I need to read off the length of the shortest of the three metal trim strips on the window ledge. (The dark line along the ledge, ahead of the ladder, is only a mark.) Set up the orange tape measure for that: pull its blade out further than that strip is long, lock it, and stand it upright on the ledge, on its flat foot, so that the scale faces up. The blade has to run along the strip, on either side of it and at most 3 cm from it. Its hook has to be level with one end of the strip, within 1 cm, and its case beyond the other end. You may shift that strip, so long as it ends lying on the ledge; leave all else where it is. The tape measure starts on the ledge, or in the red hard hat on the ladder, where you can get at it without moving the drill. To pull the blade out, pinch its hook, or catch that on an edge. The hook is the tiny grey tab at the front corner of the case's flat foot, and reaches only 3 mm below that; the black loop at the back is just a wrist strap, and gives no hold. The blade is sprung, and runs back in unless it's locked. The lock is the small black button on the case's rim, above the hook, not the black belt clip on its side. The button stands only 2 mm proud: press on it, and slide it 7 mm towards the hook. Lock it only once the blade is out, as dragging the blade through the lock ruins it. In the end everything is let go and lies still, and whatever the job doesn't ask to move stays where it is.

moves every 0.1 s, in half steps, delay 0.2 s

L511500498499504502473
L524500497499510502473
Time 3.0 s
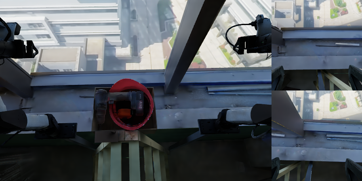C566 R620650367498587550600499506098 L383650362499587549600499503098

L551502488499522504486
L572502483498530506500
L555500482498524506500
L554496476500526507500
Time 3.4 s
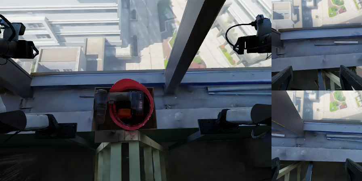C566 R620650367498587550600499506098 L390651362504588547600500492071

L562500472501530510500
L561500473500528507500
L560500468500530507500
L564504466500530507500
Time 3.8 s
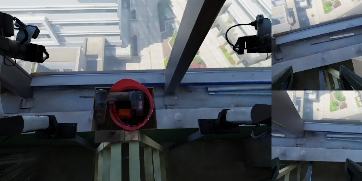C566 R620650367498587550600499506098 L401651359509588546597502476071

L558504467501528506500
L558506464501528506500
L562506462499530504500
L556508463499526504500
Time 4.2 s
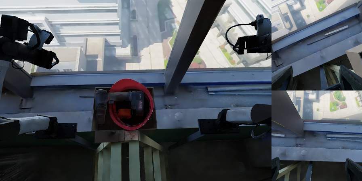C566 R620650367498587550600499506098 L412652354515589543591505459071

L557508461499526502500
L559510458499528502500
L555510460499526502500
L557512458499526502500
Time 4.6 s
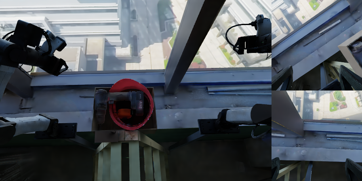C566 R620650367498587550600499506098 L423654348521590538582505442071

L559512458499528502500
L555510460500526500500
L557510461500526500500
L561514459500528500500
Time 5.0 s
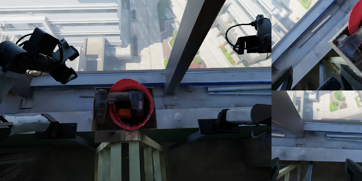C566 R620650367498587550600499506098 L434656341526591532570505428071

L557514461500526500500
L558520459499526502500
L562522457498528503500
L558522459498526503500
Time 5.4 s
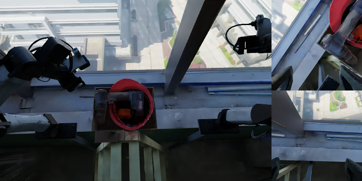C566 R620650367498587550600499506098 L444658333531591526556505418071

L558524459499526504500
L559524455499528504500
L556524456499528504500
L557526454500528507500
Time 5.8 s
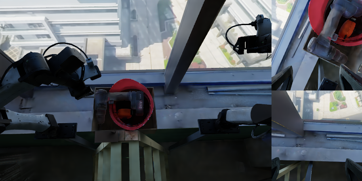C566 R620650367498587550600499506098 L454662325533592519541504409071

L558528449503528507500
L557526451503528507500
L548524457502524504500
L539520463502520504500
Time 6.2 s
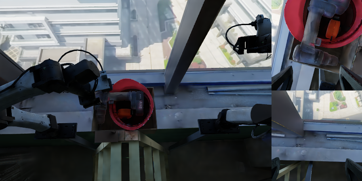C566 R620650367498587550600499506098 L464666317533594513524505403071

L533516469503518502500
L527514474503516502500
L523512479503514502500
L518510483503512502500
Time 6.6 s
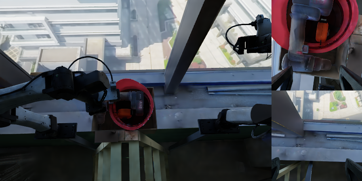C566 R620650367498587550600499506098 L470669311533594510514505401071

L516508487503510502500
L517506489504510501500
L518504488504510501500
L518504488506510499500
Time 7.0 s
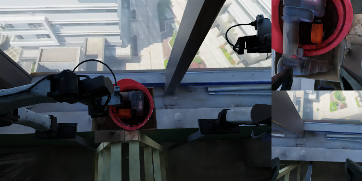C566 R620650367498587550600499506098 L471671308531595509510506401071

L518502488504510498500
L513500494504508498500
L508500498503506499500
L508500498
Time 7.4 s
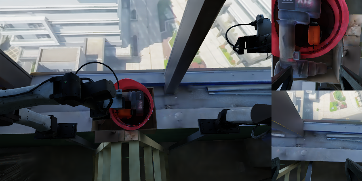C566 R620650367498587550600499506098 L473671306531595508507506400071

L508500498
L508500498
L507498500
L506498499
L504498501
L504496501
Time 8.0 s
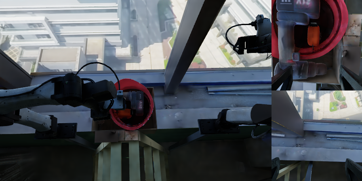C566 R620650367498587550600499506098 L473672306531595508506507400071

L502496501
hold
hold
hold
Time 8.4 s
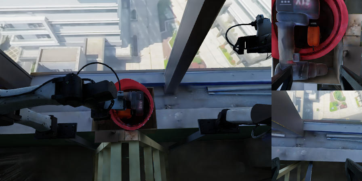C566 R620650367498587550600499506098 L474672306532595509505507400071

hold
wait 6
L508510503499500504487
L516522506496500509487
L531544511495500518494
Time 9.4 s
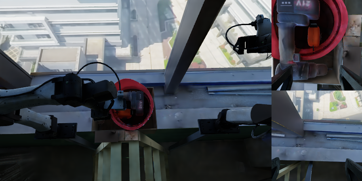C566 R620650367498587550600499506098 L474671306532594509505507400065

L541562515492500526500
L534556513491500525500
L524558514491498521500
L519552511493498514500
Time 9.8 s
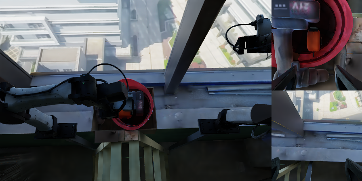C566 R620650367498587550600499506098 L481679308521598507504507400059

L519550508492500512500
L516534506493500507500
L509530504494500506500
L506528502494498501500
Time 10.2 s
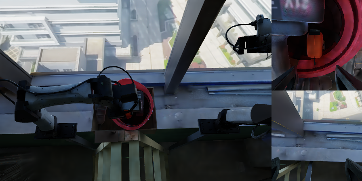C566 R620650367498587550600499506098 L484687309513599506503506400059

L504532501494498501500
L496538499494498506500
L489544498492498509500
L487540498492498509500
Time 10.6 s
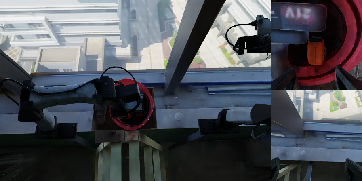C566 R620650367498587550600499506098 L487688310516598507503506400059

L487540498492498509500
L487540498492500509500
L488542497493500510500
L486538496493500510500
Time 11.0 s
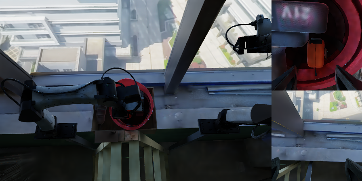C566 R620650367498587550600499506098 L487691310516598506504506400059

L485534497494498508500
L483528496493498507500
L483526496493498507500
L485522497493498507500
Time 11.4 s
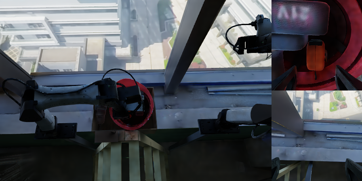C566 R620650367498587550600499506098 L487693310516599506503506400059

L485522497493498507500
L488516497494498506500
L492512497
L497508498
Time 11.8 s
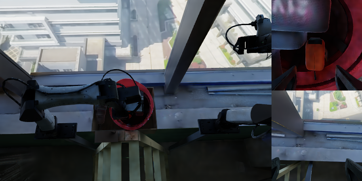C566 R620650367498587550600499506098 L486695310513599505504504400059

L498504499
hold
hold
hold
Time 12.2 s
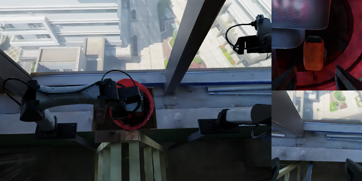C566 R620650367498587550600499506098 L486696310513599503504503400059

hold
L499504502
L499508502
L501518503499500497500
L503524502
L502528501501500496500
L503526499
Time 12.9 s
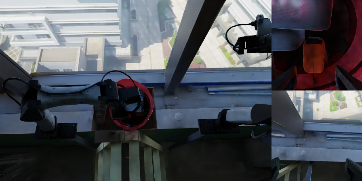C566 R620650367498587550600499506098 L486699310513599503505502400059

L500514500
L502510501
L506510502
L506512502
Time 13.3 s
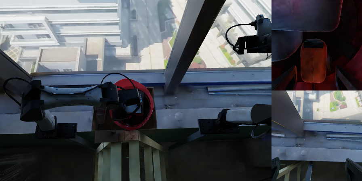C566 R620650367498587550600499506098 L486703310514599503505502400059

L504514501
L504516501
L503516499
L503512499
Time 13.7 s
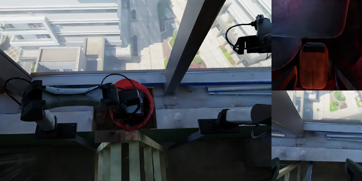C566 R620650367498587550600499506098 L486706310514599503505503400059

L503510499
L504504501
hold
hold
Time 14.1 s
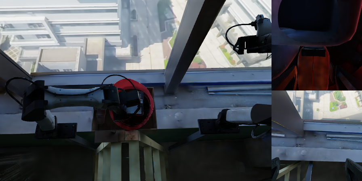C566 R620650367498587550600499506098 L486707310514599503505503400059

hold
L503500499499500497492
L503500499499500497492
L500500500498500499484
L500498500501500498484
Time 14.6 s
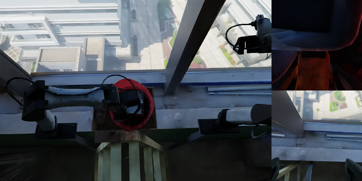C566 R620650367498587550600499506098 L487708310515599503505502400051

L500498500501500498484
L500498500501500498492
L500498500501500498492
L500498500501500498492
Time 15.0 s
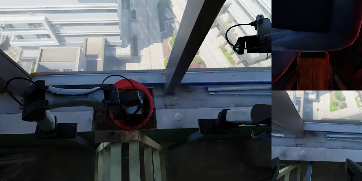C566 R620650367498587550600499506098 L487708310515599503505502400046

hold
hold
hold
L500494500
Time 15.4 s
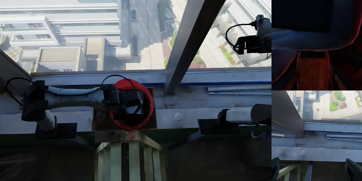C566 R620650367498587550600499506098 L487708310515599503505502400046

L500492500
L500484500
L502474501
L500460500
L503442499
L504426501
L506414499
L508406498501500491490
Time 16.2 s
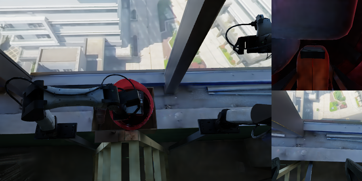C566 R620650367498587550600499506098 L485705310512599503505502400046

L510398499502500489490
L510386499503500485490
L509376501502500482490
L506370502502500475490
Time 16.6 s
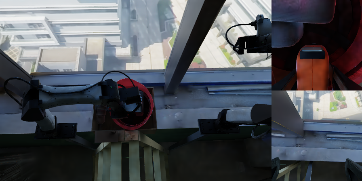C566 R620650367498587550600499506098 L484695310509600502505502400046

L506368502504500469490
L505384503502500468490
L505404503502500472490
L503432502500502478490
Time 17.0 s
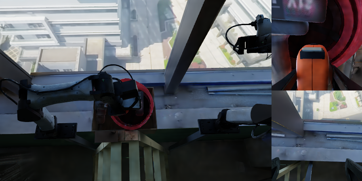C566 R620650367498587550600499506098 L484681310517599503505502400046

L503450499500502486490
L503458499501502488490
L503458499501502488490
L503458499501502488490
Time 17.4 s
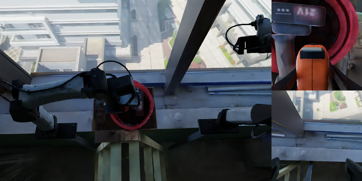C566 R620650367498587550600499506098 L484678310520598503506502400046

L503458499501502488490
L503464499501502488490
L500474500501502491490
L500488500
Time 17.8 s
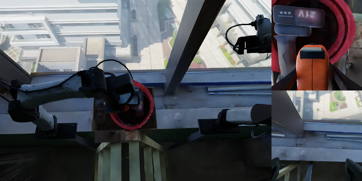C566 R620650367498587550600499506098 L484674310524597503505502400046

hold
hold
hold
hold
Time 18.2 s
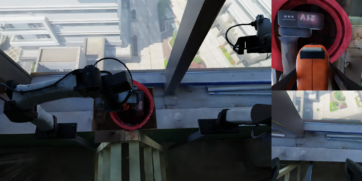C566 R620650367498587550600499506098 L484672310526596503505502400046

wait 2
R493502496501500506500 L507498504499500497490
R487504491503500509500 L511494509498500492490
R470510480506502523500 L526482519497500476490
R455510470512504537500 L536472526494502465490
R439510462517506547500 L533466529493504460490
R428508460517506554500 L530470527492506461490
R421510457514504558500 L536474526492510458490
